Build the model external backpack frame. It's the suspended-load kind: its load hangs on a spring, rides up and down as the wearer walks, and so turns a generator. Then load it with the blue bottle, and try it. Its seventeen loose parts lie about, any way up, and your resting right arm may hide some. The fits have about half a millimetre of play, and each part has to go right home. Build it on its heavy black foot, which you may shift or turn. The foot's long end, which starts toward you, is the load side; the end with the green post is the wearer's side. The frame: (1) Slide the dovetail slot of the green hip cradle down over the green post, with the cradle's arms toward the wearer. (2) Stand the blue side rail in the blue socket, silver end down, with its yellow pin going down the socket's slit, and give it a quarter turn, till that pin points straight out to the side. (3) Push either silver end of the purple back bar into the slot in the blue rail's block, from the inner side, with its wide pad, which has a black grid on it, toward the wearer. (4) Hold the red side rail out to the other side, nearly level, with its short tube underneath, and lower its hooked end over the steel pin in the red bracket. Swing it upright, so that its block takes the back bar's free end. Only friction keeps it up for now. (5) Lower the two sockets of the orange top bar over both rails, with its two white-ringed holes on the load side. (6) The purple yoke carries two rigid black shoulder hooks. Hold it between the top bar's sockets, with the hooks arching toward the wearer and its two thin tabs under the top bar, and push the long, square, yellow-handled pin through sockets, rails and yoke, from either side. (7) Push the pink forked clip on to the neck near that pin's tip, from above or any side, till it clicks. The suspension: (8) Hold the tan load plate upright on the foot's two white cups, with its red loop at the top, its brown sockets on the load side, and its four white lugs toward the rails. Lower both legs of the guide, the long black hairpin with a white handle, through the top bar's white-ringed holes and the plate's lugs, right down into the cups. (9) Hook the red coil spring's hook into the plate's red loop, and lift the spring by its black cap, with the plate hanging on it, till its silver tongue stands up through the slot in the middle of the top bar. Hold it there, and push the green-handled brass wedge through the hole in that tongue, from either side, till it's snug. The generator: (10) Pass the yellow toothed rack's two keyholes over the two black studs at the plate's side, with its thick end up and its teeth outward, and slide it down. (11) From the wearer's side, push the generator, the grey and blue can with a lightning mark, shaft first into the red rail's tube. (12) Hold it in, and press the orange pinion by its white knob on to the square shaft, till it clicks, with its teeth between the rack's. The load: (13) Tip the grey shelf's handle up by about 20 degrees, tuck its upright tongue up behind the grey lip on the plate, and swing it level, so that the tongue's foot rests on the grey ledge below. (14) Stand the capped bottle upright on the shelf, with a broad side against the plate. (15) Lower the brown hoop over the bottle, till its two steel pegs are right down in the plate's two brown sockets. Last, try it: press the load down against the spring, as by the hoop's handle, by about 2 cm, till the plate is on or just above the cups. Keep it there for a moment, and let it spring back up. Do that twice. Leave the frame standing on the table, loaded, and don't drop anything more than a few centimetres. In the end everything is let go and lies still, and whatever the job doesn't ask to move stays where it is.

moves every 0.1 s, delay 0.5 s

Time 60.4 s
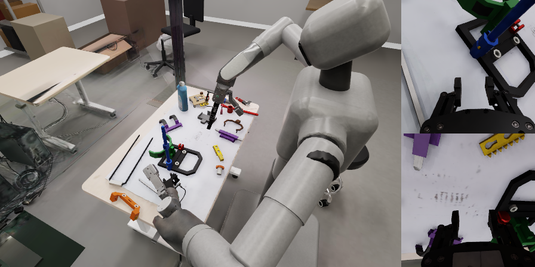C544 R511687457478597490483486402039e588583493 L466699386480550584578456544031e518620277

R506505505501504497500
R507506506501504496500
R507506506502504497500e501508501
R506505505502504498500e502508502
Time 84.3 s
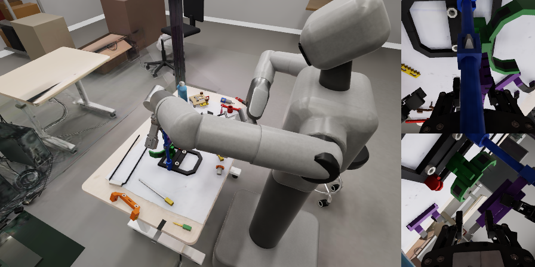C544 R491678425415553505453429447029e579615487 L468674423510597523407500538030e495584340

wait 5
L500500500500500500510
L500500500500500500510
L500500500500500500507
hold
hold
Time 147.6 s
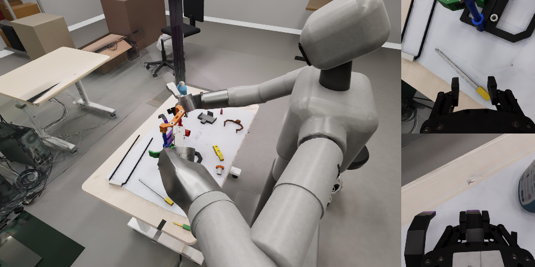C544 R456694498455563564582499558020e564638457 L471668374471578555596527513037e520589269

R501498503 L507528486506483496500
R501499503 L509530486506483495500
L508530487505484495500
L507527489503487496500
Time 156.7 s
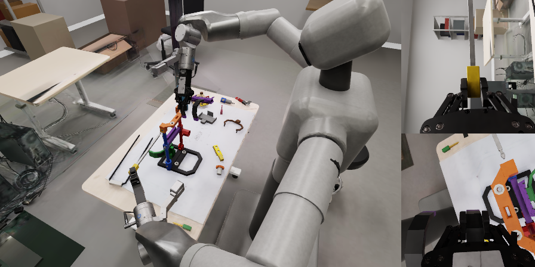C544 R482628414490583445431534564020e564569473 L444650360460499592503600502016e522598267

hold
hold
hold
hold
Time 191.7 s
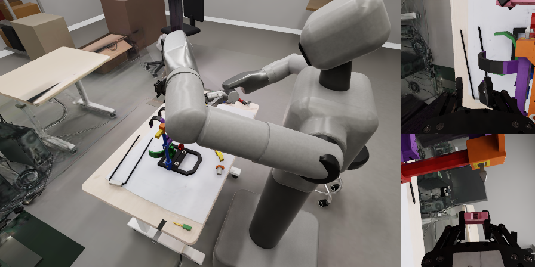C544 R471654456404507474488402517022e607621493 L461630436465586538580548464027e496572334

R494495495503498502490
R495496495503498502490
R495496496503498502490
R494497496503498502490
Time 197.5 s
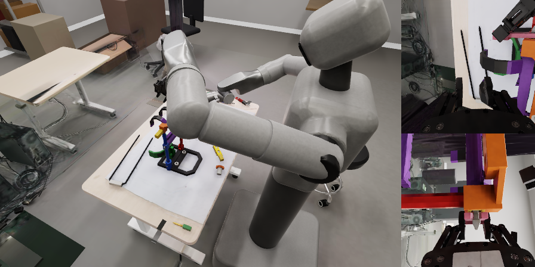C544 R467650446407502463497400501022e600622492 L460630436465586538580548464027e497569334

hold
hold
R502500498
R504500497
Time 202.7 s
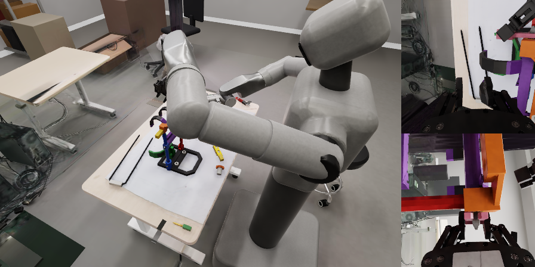C544 R469649446406497467503400502022e601623491 L460630436465586538580548464027e497569334

R500500500500500500512
R500500500500500500510
hold
hold
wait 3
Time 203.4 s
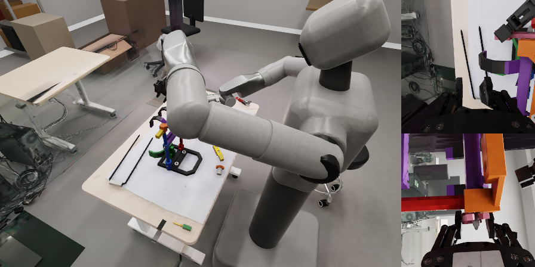C544 R468649446406497467503400502031e601623491 L460630436465586538580548464027e497569334

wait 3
R514500505
R528501510
R531507518495505498500
R527510522491510497500
R518511521489512497500
R511510520488512497500
R509510518487512497500
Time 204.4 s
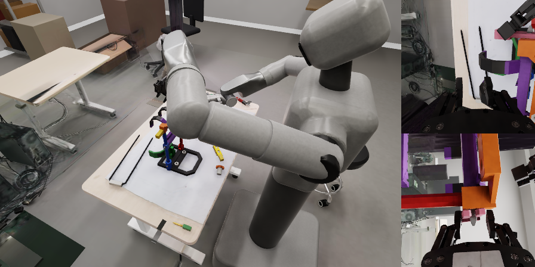C544 R471649447406496467503400502032e604623492 L460630436465586538580548464027e497569334

R509510519487513497500
R509510519487513496500
R508509519487513496500
R508508519488513497500
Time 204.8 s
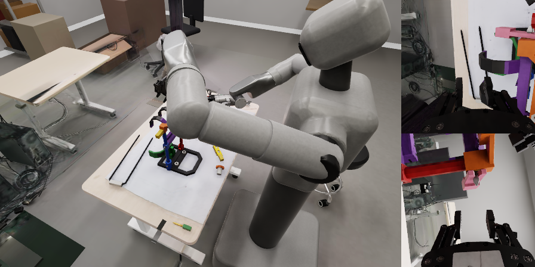C544 R480652456402496481501401515032e613621493 L460630436465586538580548464027e497569334

R508509518488513497500e508511494
R508509517487513497500e507512494
R508509518486513498500
R507509518487512498505
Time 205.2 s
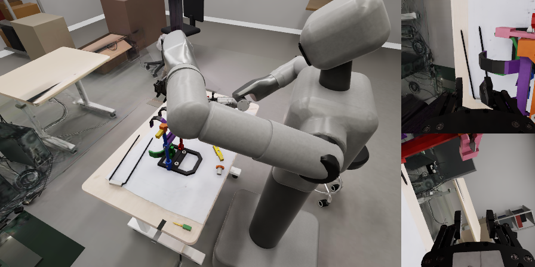C544 R483656465400500501500406534032e616624492 L460630436465586538580548464027e497569334

R507509518487513497505
R507508518487513497500
R507507517487512498500
R507507518488513497500
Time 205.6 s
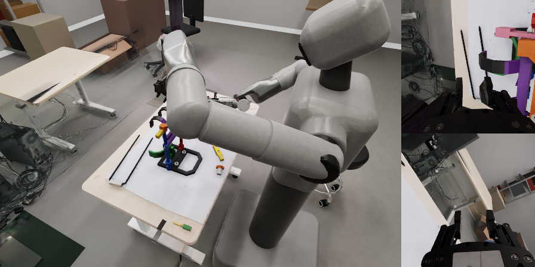C544 R486660474402507521505414550032e618627490 L460630436465586538580548464027e497569334

R507508518488513497500
R506507517487513498500
R507508519487513498500
R506507519487513498500
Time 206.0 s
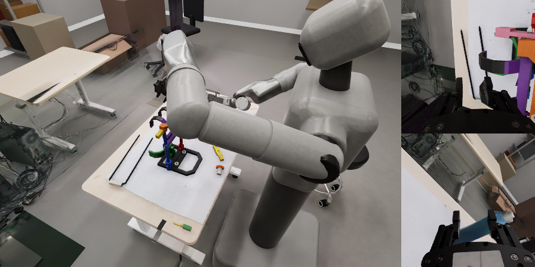C544 R489664482409517537512424564036e619630489 L460630436465586538580548464027e497569334

R507508520488514497500
R507508520488513497500e496516489
R507509520487513497500e495516488
R508510521487514497500
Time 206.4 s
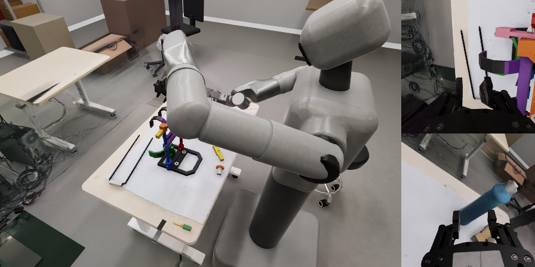C544 R492668490418529549522437574036e618634486 L460630436465586538580548464027e497569334

R507508521487514498500
R506508520487514498500
R507508521488514497500
R506508520488513497500
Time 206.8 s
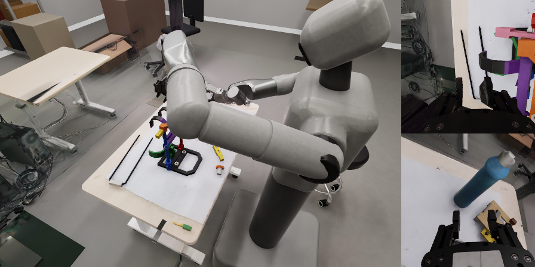C544 R495672498430543557534449579036e616638483 L460630436465586538580548464027e497569334

R506507521487514498500
R507507521487514498500
R506507521487514497500
R506507521488514497500
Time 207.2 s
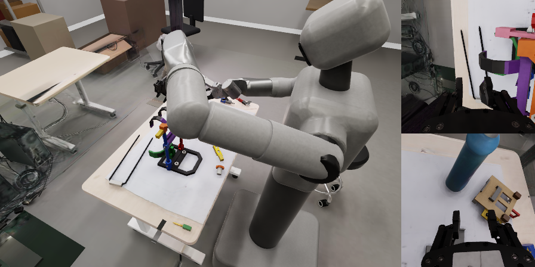C544 R498676506445557560548463580036e612643479 L460630436465586538580548464027e497569334

R506507521488514498500
R507508521487514498500e481492504
R507508521487514497500e481486509
R508505524488514496500
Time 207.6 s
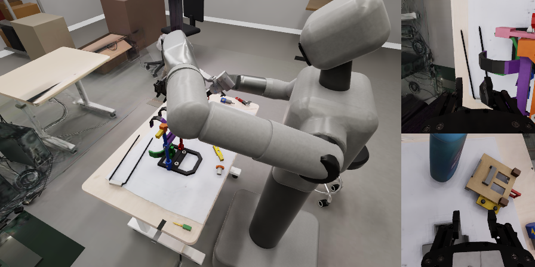C544 R501680514459571557561475575036e606647476 L460630436465586538580548464027e497569334

R507506523488514497500
R508500522496509497500
R506501517496507498500e493481512
R505504513493508498500e490481510
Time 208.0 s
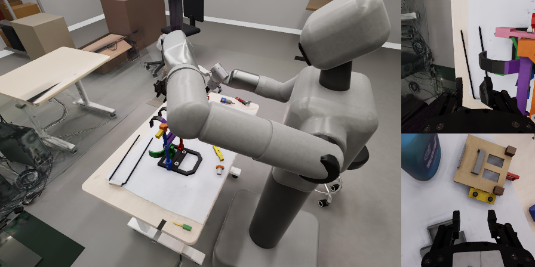C544 R504684521473583549574486565036e598645475 L460630436465586538580548464027e497569334

R507502518494509497500
R504500511497505498500
R502502507497504499500
R502503506496504499500e494487505
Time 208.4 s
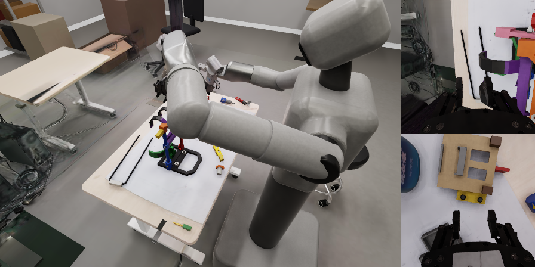C544 R506687527483590539583492555036e593635482 L460630436465586538580548464027e497569334

R503502507496505499500e494485507
R505500511497504498500
R504501509497504499500
R501502506497504499500
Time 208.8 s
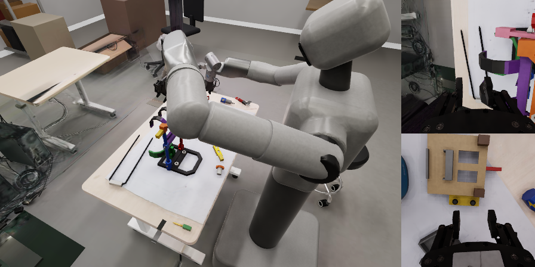C544 R508688532489594533588493547036e589630485 L460630436465586538580548464027e497569334

R500502504497503499500e494489503
Re498490504
R503498505
R502499503
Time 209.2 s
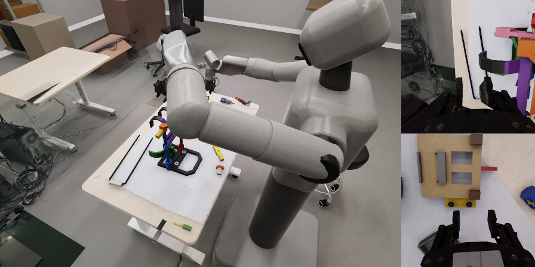C544 R509690534493596528590494542036e587626486 L460630436465586538580548464027e497569334

R502500502
R501499501
hold
hold
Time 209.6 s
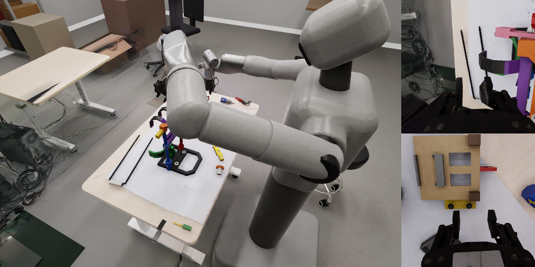C544 R509690535494597525592495540036e584623486 L460630436465586538580548464027e497569334

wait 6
R500511503
R499519505
R500521504
R499513501
R499510501
R498510501
R499510501
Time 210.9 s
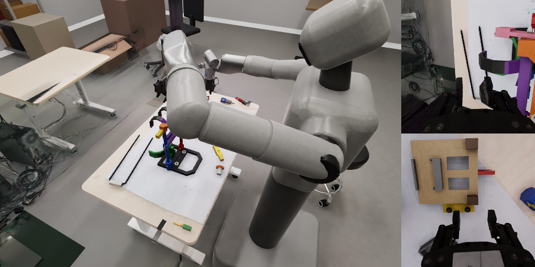C544 R509692537494596526592495539036e584623486 L460630436465586538580548464027e497569334

R499508501
R498507501
R498506500
R498506500e497496500
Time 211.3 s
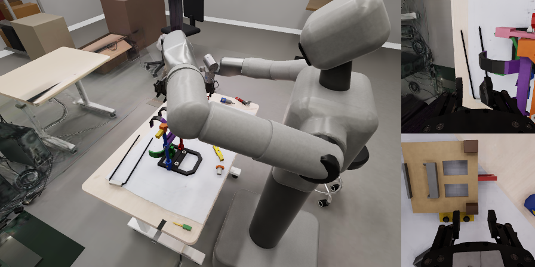C544 R509698538494596526592495539036e582624485 L460630436465586538580548464027e497569334

R499507501e497496500
R500504502
R499501500501501500463
R498500499501500500463
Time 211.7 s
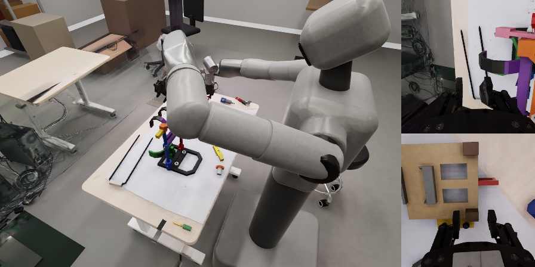C544 R509701539494596526592495539036e580623484 L460630436465586538580548464027e497569334

R499501498500499500476
R500501499500500500483
R500501499500500500483
R500501499500500500483
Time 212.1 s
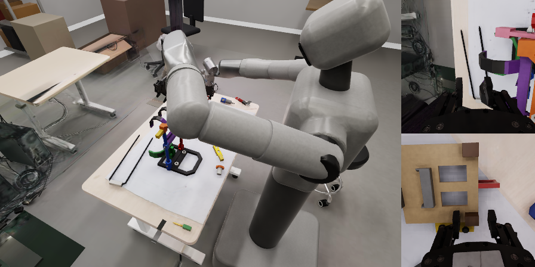C544 R509703540495596526592495539030e579623484 L460630436465586538580548464027e497569334

hold
hold
hold
hold
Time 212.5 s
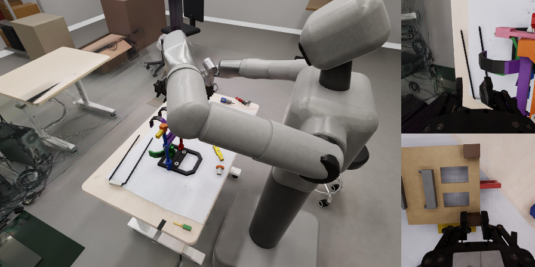C544 R508703539495596527592495539018e579623484 L460630436465586538580548464027e497570334

R500493500 L494501486504495500500
R500485500 L487502473508490500500
R499483501 L487503471507490499500
R498480501 L488503472507490498500
R498478501 L486501471510488498500
R497482502 L488502476507490499500
R498491502 L489503476506491499506
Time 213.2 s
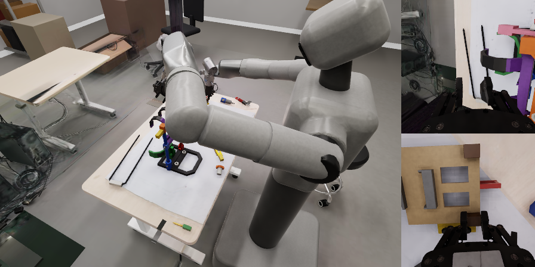C544 R509702539495596526592494539018e580623484 L459630433463584539581550470027e497571330

R499497501 L487502473508490499506e503513469
R499498501 L486503472507490499500e505509471
R499498501e502494504 L486504472507490499500
R499498501e502493504 L486506470509489499500
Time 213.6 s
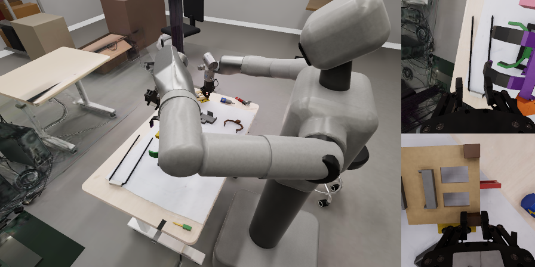C544 R509695539495596526592494539018e582621486 L453630422457580542585552489027e495579317

R501497503 L486506472507490499500
R500497502 L488509472507490498505
R499498501 L487509470509489499505e511511473
L489510473507491499500e511506476
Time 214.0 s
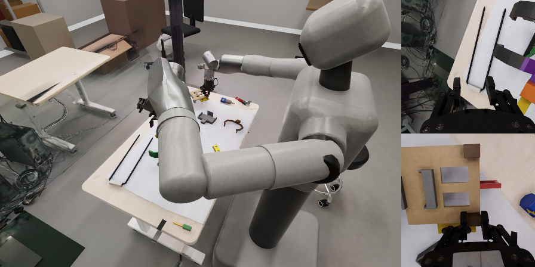C544 R508694539495596526592495539018e582621486 L447631412452576544586551506033e496584306

R499498501 L489512473506490499500
R499498501 L488515472509488499500
L491515475507490499500
L492519477507490499500
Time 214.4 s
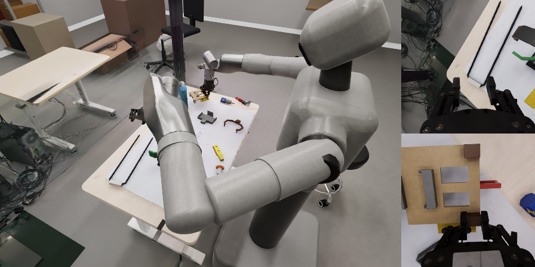C544 R509693539495596526592494539018e582619487 L442633401446571546584549524035e499592296

L491521477509489499500
L494521479506491498500
L495522482506490499500
L493526483509488500500
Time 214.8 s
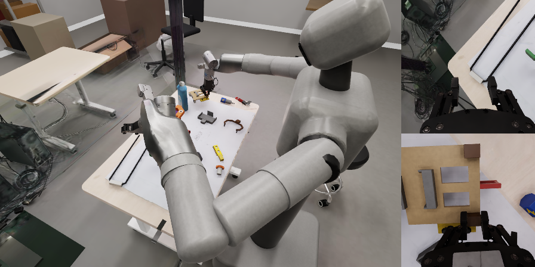C544 R509693539495596526592495539018e582619487 L437637391439566544579544542037e504596288

L496527484506491498500
L497530487505492498500
L494532488508489499500
L496535488506490498500
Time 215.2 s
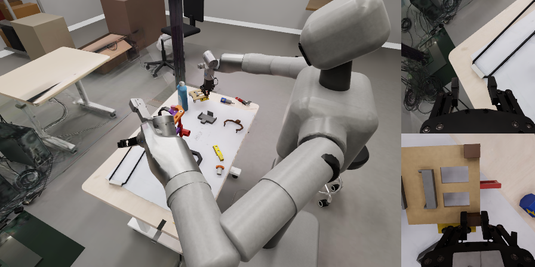C544 R508693539495596526592495539018e582619487 L433644383434562542572538557037e508601282

L496535493506491498500
L495536497507490499500
L496540497506490498500
L496540501506491498500
